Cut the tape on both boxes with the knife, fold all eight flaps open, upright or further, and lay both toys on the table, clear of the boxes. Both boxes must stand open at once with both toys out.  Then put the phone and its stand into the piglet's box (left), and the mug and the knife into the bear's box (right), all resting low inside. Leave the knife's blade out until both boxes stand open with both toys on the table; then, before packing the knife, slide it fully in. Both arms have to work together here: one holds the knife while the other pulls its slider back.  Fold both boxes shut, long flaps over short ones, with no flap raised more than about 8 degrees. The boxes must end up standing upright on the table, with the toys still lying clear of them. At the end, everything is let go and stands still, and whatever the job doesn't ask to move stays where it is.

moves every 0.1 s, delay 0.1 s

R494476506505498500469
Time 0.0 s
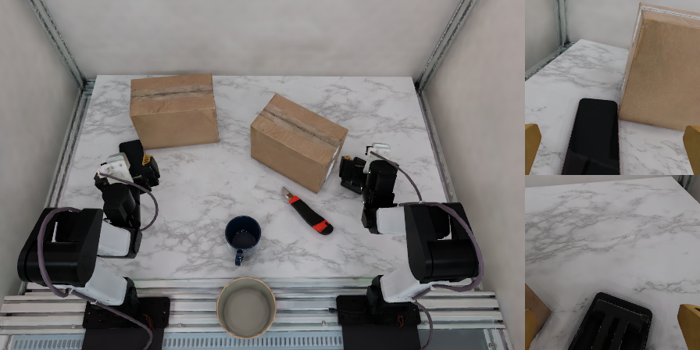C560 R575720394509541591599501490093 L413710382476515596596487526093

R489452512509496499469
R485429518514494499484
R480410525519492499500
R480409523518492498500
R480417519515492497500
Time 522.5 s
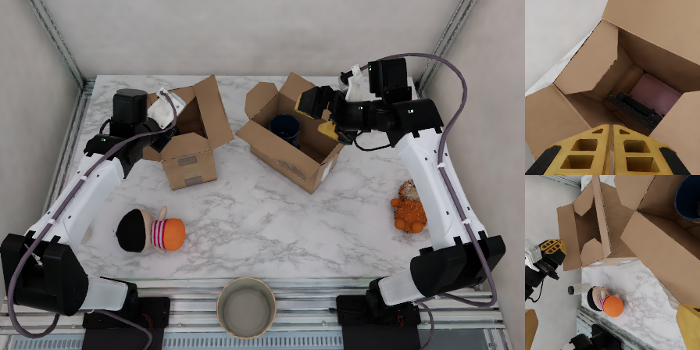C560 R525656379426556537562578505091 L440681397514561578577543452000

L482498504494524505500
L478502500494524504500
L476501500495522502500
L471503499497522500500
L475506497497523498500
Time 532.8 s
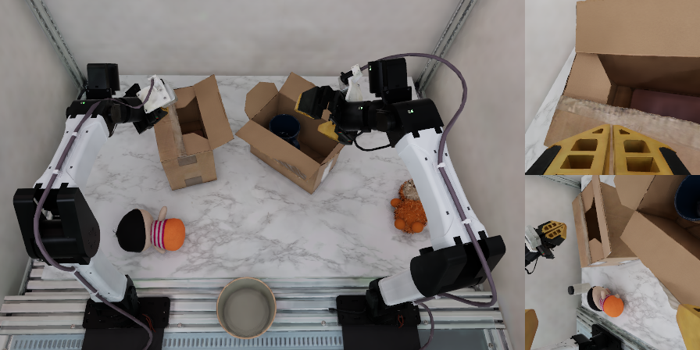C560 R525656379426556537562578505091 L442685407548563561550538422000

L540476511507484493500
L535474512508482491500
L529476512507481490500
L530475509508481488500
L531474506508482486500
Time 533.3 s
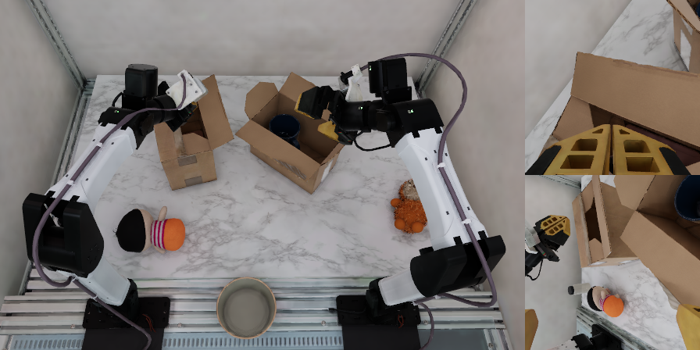C560 R525656379426556537562578505091 L460679409542555572563539433000

L527475504508483487500
L528473502508483484500
L529472501508482482500
L522476501507485484500
L523477498507485482500
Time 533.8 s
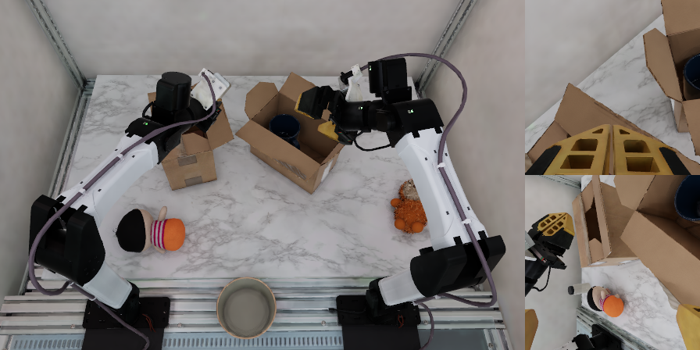C560 R525656379426556537562578505091 L475673407539545581578532445000

L524478495507483480500
L526481491507482477500
L529482488507482475500
L523490489505480475500
L518495491504479475500
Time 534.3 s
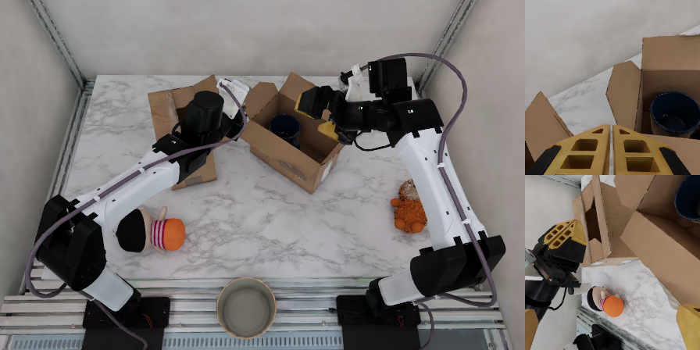C560 R525656379426556537562578505091 L489671401535534587590516459000

L513502491504478475500
L511509490503478475500
L506519489502477476500
L503526489501476477500
L497536490501475480500
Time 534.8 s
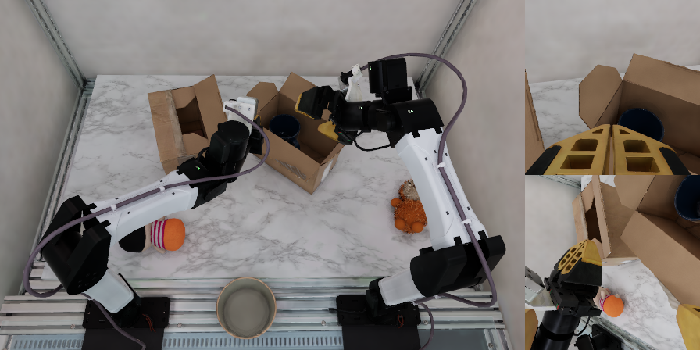C560 R525656379426556537562578505091 L496673393524523594597490478000

L492543489501475482500
L491534494501479487500
L486533494502480489500
L484533493503480489500
L483537491502481491500
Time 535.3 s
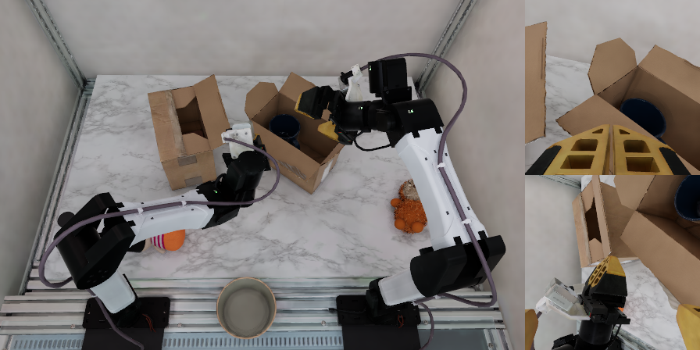C560 R525656379426556537562578505091 L495685387506519598596472499000

L484538491501482494500
L484532493502484496500
L484527494502486497500
L486525495501488498500
L489524496501490500500
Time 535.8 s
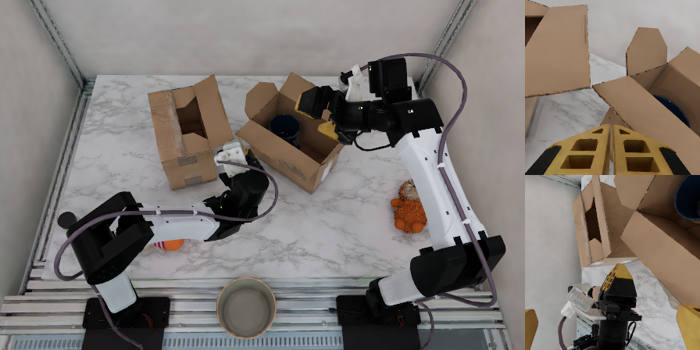C560 R525656379426556537562578505091 L489694383492517598592463514000

L491522496500491501500
L492523496500492502500
L493522496499493503500
L493522496499494503500
L494519499498495505500
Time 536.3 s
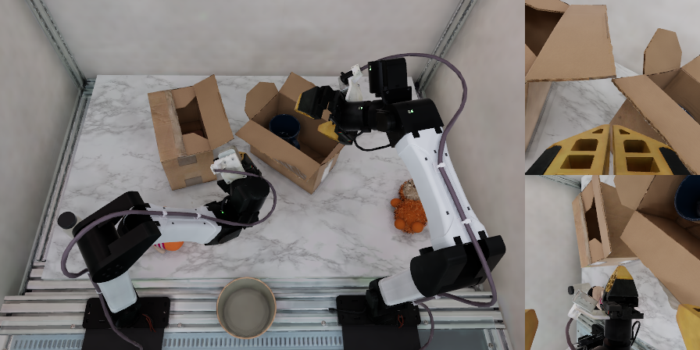C560 R525656379426556537562578505091 L487697382485515598589459520000

L495516501498496506500
L497515502498497506500
L497515502498497506500
L498515501498498506500
L498515501498498506500
L498515501498498506500
L498516501498498507500
L498516500497498507500
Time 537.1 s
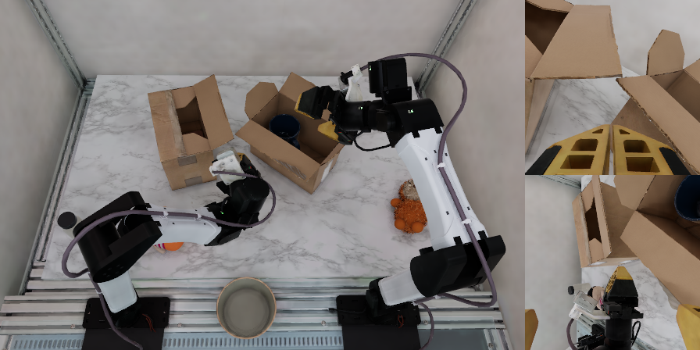C560 R525656379426556537562578505091 L486697381485515598588458521000

L498516500497498507500
L498516501497498507500
L498516501497498507500
L498516501497498507500
L498516500497498507500
L498517500497498507500
L498516500497498507500
L498517501497498507500
L498516501497498507500
L498516501497498507500
L498516500497498507500
L499517500497498507500
L498517500497498507500
L498516501497498507500
L498516501497498507500
L498516501497498507500
L498516500497498507500
L498516500497498507500
L497517511498498506500
L496517521498498506500
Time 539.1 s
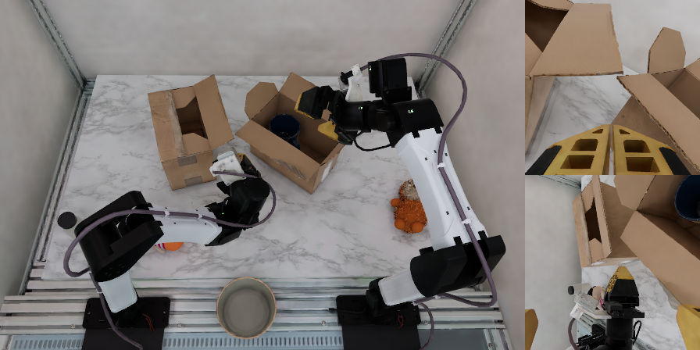C560 R525656379426556537562578505091 L486698381484515598589458521000

L495518528499499505500
L497513532499500504500
L501505531501502502500
L504500531501503502500
L502494526500503503500
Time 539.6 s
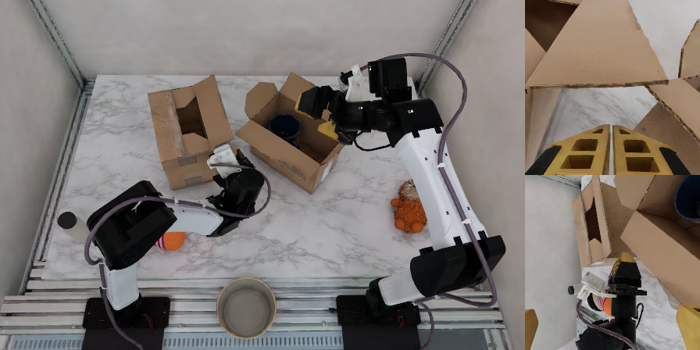C560 R525656379426556537562578505091 L481704390480517597589461525000

L501490522499503504500
L500484514499503504500
L500480508498503504500
L500474503498503504500
L499466502499503503500
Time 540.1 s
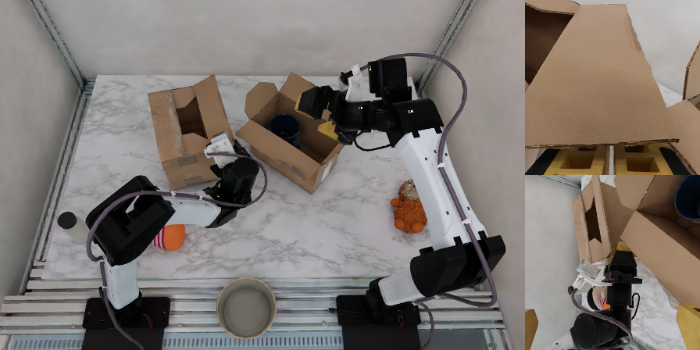C560 R525656379426556537562578505091 L479702395481517597589462525000

L494466501499502504500
L489468500499501504500
L483472499497501506500
L478476498494501508500
L475484497491502511500
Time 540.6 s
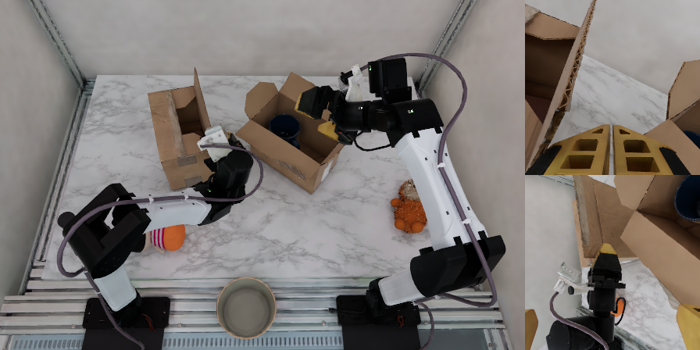C560 R525656379426556537562578505091 L477692393482518597590462523000

L475492495487503513500
L476498494485505515500
L476502493483506516500
L476508492483506516500
L475514491483506516500
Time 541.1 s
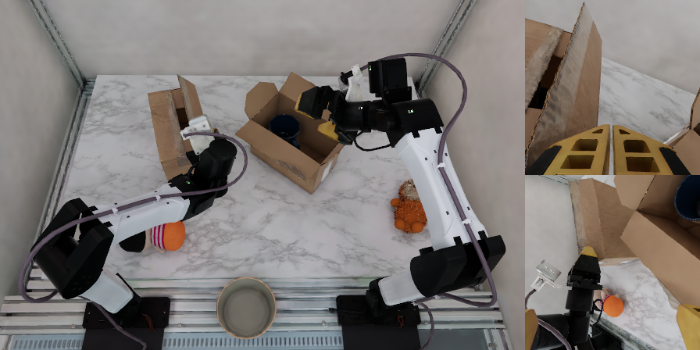C560 R525656379426556537562578505091 L467688391482527595593473525000

L478519492484506514500
L479523491485506513500
L483525493488506511500
L486524494491506509500
L492525496493506508500
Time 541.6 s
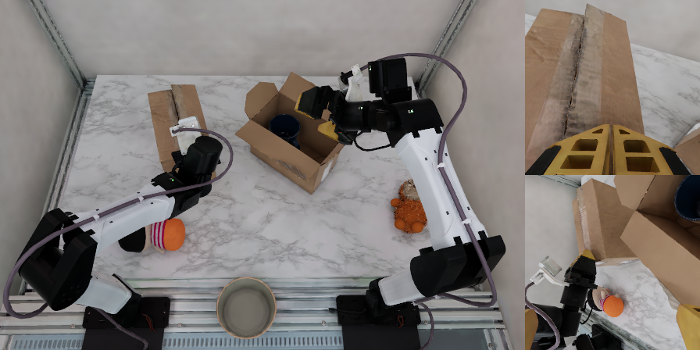C560 R525656379426556537562578505091 L459693389482539591596485525000

L495525498494505506500
L499521500497504504500
L499524500497503504500
L498524500496503504500
L498524499494503505500
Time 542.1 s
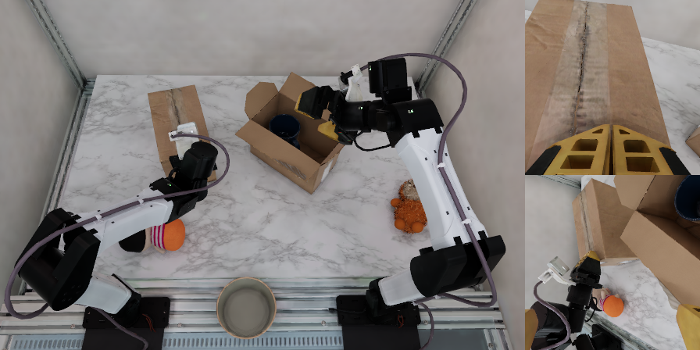C560 R525656379426556537562578505091 L457697389484539591597487523000

L498524499493503505500
L498524499492502506500
L497509498492502506500
L497494497492502506500
L497483497492502506500
L497473497493502505500
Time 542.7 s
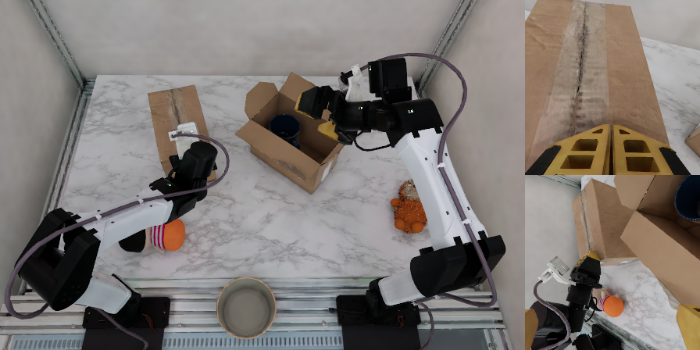C560 R525656379426556537562578505091 L457697389484540590597489522000

L496463497496502503500
L497459498498501503500
L498472498498501502500
L499487498498500503500
L499497497498500503500
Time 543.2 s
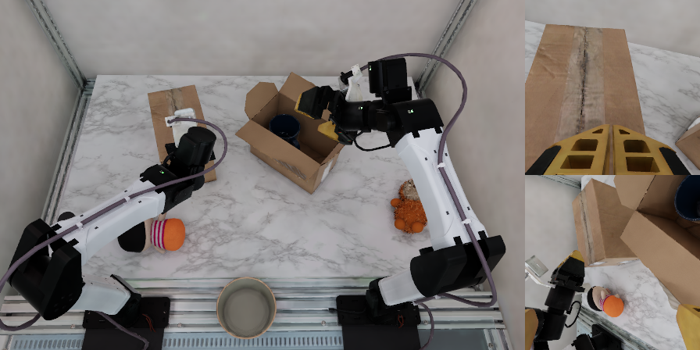C560 R525656379426556537562578505091 L458685389484542590597490522000

L499497498498500503500
L498496499
L498495500
L498494500
L499494500
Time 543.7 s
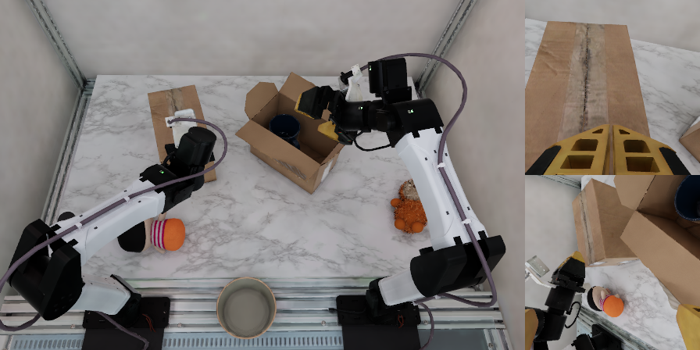C560 R525656379426556537562578505091 L457686388484543589597491522000

L499494500
L499494500
L499494501
L499494501
L499494501
L499493501
L499494501
L499493501
L499493501
L499493501
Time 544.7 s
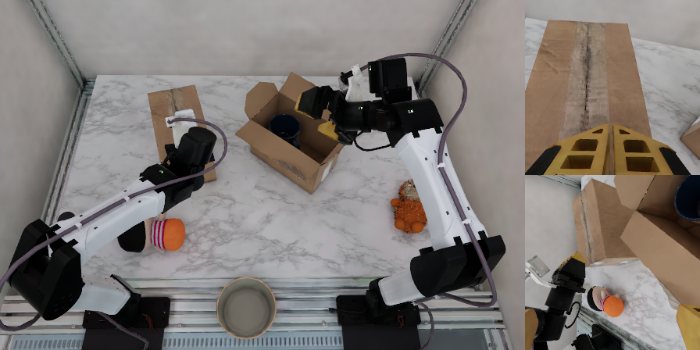C560 R525656379426556537562578505091 L457686388484544588597492522000

L500493501
L500493501
L500493501
L499493501
L499493501
L499494501
L499495501
L499495501
L499495501
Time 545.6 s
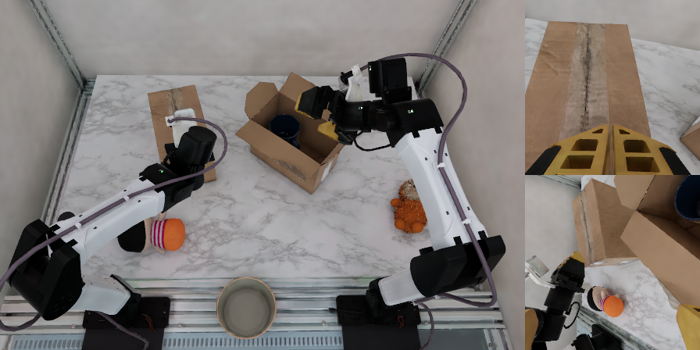C560 R525656379426556537562578505091 L457686388484544589597492522000

L499496500
L499497500
L499497500
L499498500
L499498500
R515503500502500500460 L509493509502501495500
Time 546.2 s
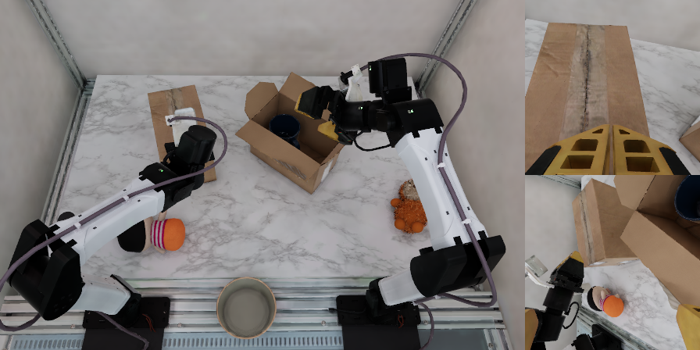C560 R525656379426556537562578505091 L457685388484544588597492522000

R530507500505500500460 L520489518504502490500
R541510498507500501460 L530486526505503485500
R532505496507498501460 L528494522503503487500
R527503494510497500460 L528496524503503485500
R527506494511497499477 L528493526504504482500
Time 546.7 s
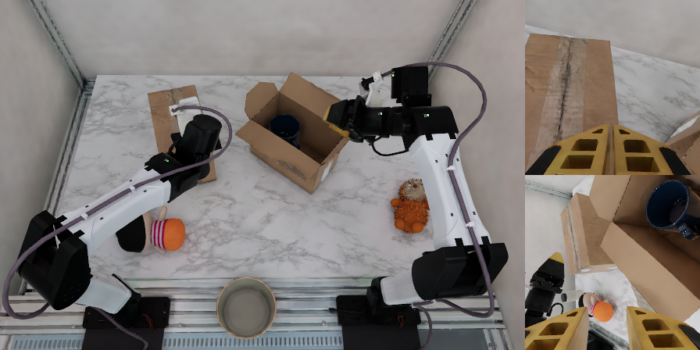C560 R537661380428556541563578503014 L462681394487542590596484521000

R534514493510499498495 L532489532506504479500
R525507496510499498500 L526492525505504483500
R523508498510498498500 L523495527505504483500
R524511499510498498500 L523498530505504482500
R532518499508500497500 L526498536505504479500
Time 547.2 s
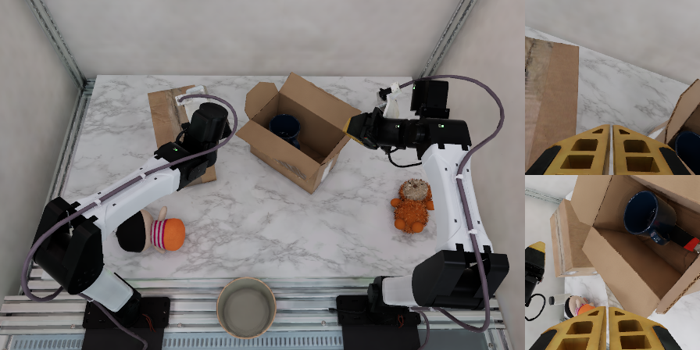C560 R548667379431556546565576505000 L470679401496539592593468518000

R524513499507500498500 L522499529504504483500
R519515500507498498500 L520508529503504483500
R519519501506498499500 L519515531503504482500
R523523502504500499500 L519521536502504482500
R515521502503499500500 L515531532500503484500
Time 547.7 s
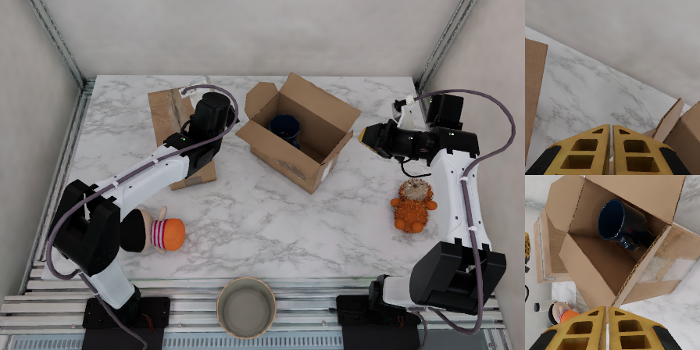C560 R559676380434557550567574503000 L475682412504538592587453516000

R503518502503498500500 L512534526499503486500
R496518502502497501500 L510536522499502487500
R496514502502497501500 L509529518500502489500
R496517503502498501500 L509519512501502493500
R494522504502498500500 L509508506502503496500
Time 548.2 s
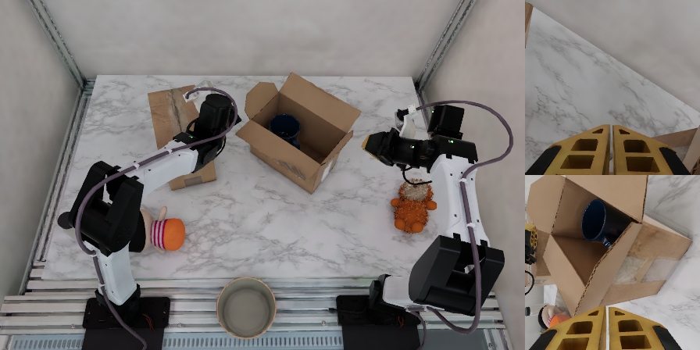C560 R562683380436557551567574502000 L476695419507541591581445519000

R490522506 L508502504502503497500
R487514510 L507503503502503497500
R485503518503500499500 L507503503502503497500
R484499521503501499500 L507503503502503497500
R483501522 L507503503502503497500
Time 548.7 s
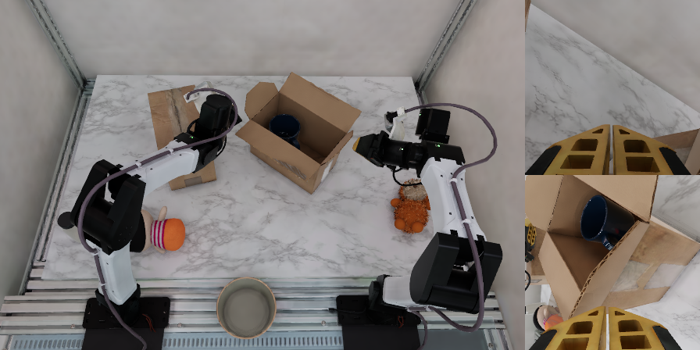C560 R557687382434556550567574506000 L476696420507541591581444519000

R484501522 L507503503502503497500
R485501523 L507504503501503497500
R484500524502502500500 L506505503501502498500
R484498525503502500500 L504507502
R483496526504503500500 L503508501
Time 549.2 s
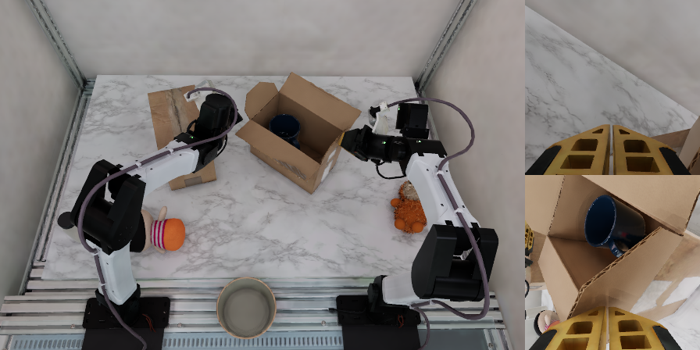C560 R548689387434557548567574505000 L477694420510539592580442516000

R484494526504503499500 L503509501
R484494526505503499500 L502509501
R487502524504502499500 L502510501
R489512520503502500500 L503510501
R493518517502502500500 L503509501
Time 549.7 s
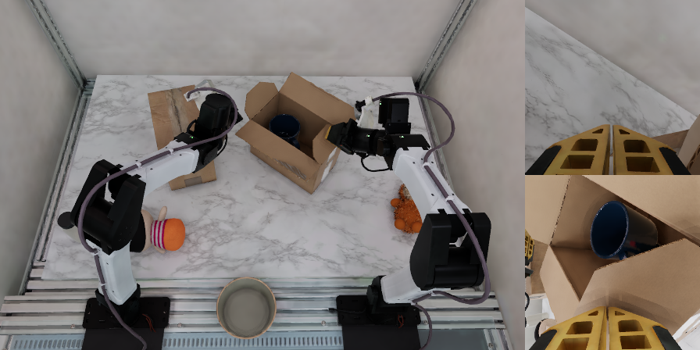C560 R541691392434557549567574505000 L478694420510538592580442516000

R495522514502502499500 L502510501
R497523509 L502510501
R498521507 L502510501
R500517506 L502510501
R500517505 L502509501
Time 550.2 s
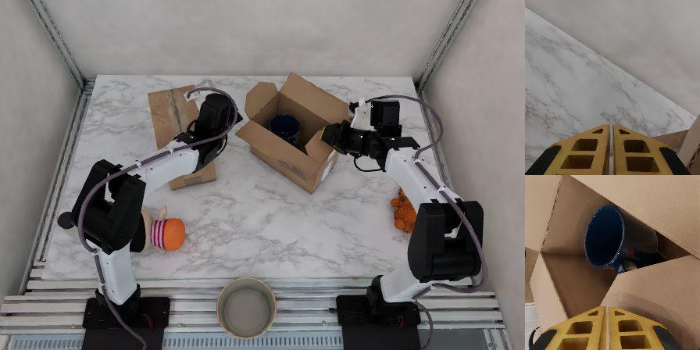C560 R539695395434556550567574506000 L478694420510538592580442516000

R500517503 L502509500
R500517502 L501507500
R501517501 L501504499
R501517500497501499500 L501504499
R501504498497501499500 L501504499
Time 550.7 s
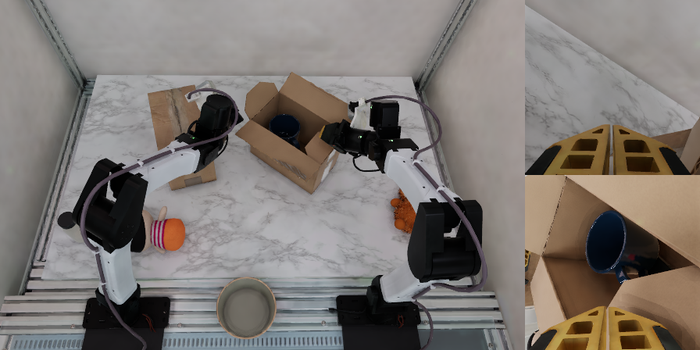C560 R539695396434554552566575507000 L478695421510539592580442516000

R501493497497501499500 L500504499
R501491497497501498500 L500504499
R501483497497501498500 L500504499
R501476498 L500504499
R501474499 L500504499
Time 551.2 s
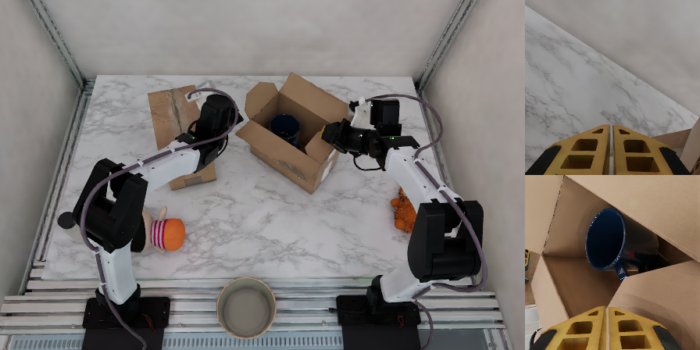C560 R539694396434556550567574505000 L478695421510539592580442516000

R501476498 L500505499
R501478496 L500505499
R501479496 L500504499
R501479497 L500503500
R501478497
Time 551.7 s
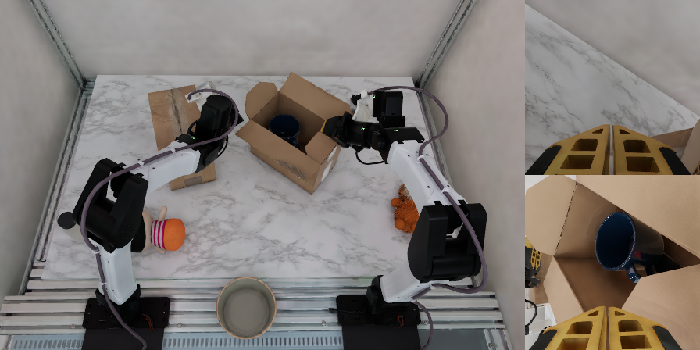C560 R539689396434557550567574503000 L478696421510539592580442516000

R501480498
R501484499
R502487500503499500500
R502489500503499500500
R502489500503499500500
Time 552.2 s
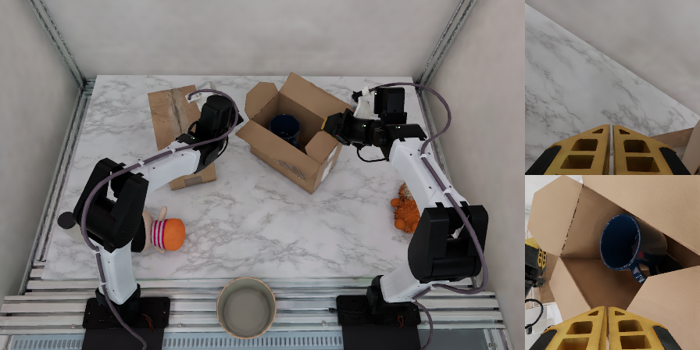C560 R539687396434557549567574503000 L478696421510539591580442516000

R501489499503499500500
R501489499503499500500
R501489499503499499500
R501489499503499500500
R501489499503499500500
R501489499503499499500
R501489499503499499500
R501489499503499500500
R501489499503499500500
R501489499503499499500
R501489499503499499500
R501489499503499500500
R501489500503499500500
R501489499503499500500
R501489499503499500500
R501489499503499500500
R501489499503499500500
R501489499503499500500
R500489499503499499500
R500490500503499500500
R500493500
R500496499
R500497500
R501497500
R512491507509500498500 L502502510
R523485514517501495500 L505505520501501499500
